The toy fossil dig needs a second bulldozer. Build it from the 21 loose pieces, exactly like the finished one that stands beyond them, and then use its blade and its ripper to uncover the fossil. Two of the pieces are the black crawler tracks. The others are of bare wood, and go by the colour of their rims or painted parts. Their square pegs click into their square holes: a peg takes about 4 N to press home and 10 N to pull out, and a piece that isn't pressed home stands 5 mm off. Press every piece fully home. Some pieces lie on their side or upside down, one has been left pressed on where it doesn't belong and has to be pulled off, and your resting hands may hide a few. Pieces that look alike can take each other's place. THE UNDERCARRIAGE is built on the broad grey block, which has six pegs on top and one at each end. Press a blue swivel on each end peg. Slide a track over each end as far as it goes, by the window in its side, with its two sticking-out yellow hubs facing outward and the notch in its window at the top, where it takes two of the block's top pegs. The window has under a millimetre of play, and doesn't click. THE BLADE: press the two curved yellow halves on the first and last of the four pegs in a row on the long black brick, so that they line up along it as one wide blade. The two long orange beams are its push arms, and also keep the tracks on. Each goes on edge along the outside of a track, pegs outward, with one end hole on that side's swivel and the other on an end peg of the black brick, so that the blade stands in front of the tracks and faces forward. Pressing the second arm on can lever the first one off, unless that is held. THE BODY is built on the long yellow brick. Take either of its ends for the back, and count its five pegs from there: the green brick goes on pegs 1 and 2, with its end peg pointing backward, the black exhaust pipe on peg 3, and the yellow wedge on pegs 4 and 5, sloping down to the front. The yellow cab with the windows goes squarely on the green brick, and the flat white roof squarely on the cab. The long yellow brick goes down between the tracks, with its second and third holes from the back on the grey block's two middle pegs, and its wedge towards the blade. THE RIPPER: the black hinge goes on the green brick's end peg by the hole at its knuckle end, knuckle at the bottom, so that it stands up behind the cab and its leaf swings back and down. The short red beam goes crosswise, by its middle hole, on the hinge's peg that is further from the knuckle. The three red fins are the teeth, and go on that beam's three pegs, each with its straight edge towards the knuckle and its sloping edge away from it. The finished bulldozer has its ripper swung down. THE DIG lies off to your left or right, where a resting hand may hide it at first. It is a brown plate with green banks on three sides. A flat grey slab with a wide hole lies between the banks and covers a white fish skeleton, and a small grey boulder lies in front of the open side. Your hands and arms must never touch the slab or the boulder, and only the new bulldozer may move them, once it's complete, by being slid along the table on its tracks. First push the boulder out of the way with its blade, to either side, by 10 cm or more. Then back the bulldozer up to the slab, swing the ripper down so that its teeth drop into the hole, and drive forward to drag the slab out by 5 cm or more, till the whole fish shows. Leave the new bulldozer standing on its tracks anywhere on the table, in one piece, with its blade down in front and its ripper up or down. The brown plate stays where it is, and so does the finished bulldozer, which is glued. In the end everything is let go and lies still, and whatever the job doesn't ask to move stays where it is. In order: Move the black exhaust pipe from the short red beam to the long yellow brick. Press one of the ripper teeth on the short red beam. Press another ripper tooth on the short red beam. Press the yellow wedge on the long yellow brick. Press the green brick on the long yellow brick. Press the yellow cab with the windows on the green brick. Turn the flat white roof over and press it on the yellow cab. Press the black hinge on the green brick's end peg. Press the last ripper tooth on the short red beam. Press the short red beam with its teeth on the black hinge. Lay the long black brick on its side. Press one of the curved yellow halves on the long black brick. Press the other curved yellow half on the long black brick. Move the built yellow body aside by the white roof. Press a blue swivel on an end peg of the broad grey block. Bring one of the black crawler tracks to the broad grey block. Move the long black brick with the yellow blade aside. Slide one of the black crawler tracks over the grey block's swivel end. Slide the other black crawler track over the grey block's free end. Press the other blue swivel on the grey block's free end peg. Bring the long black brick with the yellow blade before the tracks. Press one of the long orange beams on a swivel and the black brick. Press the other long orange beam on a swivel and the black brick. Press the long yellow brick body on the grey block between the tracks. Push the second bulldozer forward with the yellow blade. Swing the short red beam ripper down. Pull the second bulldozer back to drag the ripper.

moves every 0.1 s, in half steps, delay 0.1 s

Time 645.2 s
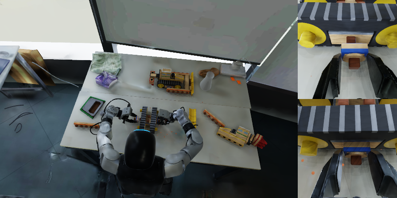C560 R513771369428569509513500599031e559726321 L482772371586550489488499401031e442731334

L492484521508494499490
L494484521508494499490
L497488518506486500490
L495488518507476502490
L501490510505476503490
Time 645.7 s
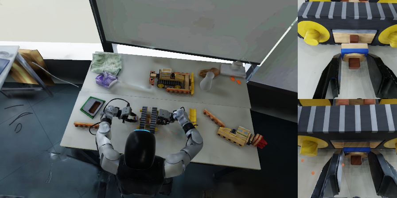C560 R513771369428569509513500599031e559726321 L481771373586550494493500400031e440731333

L514490506504480501490
L512488511504486499490
L507488515504490499490
R497498499 L506486517506494500490
R493496498 L507482515506494500490
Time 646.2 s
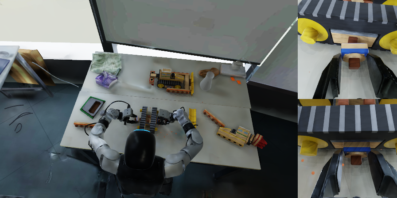C560 R513771369428569509513500599031e559726321 L483772371586551501501499400031e432728330

R492494496 L502478520506494500490
R495496497 L498474528508494499490
R495496497 L500480532508496498490
R495496497 L502484533510496497490
R496496499 L502476531510494497490
